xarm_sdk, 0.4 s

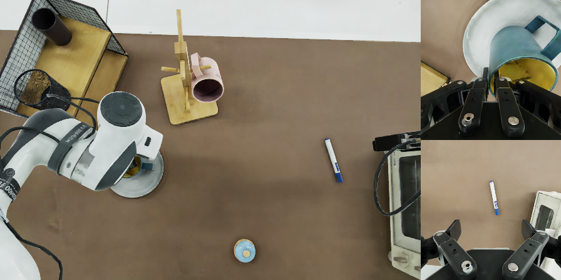R 556 -364 304, 2 3 -100, 8 -100 -3, 88. L 545 274 85, -14 29 -95, -88 -47 -1, 9. Camera 483 30 864, 13 -1 -99, 2 -100 1
right.set_servo_cartesian([555.5, -364.0, 303.9, -178.4, -1.3, 4.6])
right.set_gripper_position(850)
left.set_servo_cartesian([545.2, 273.8, 85.4, -179.5, 18.6, -62.1])
left.set_gripper_position(85)

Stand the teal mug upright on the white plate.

right.set_gripper_position(462)
left.set_servo_cartesian([539.1, 273.4, 86.1, -180.4, 19.0, -63.6])
left.set_gripper_position(410)
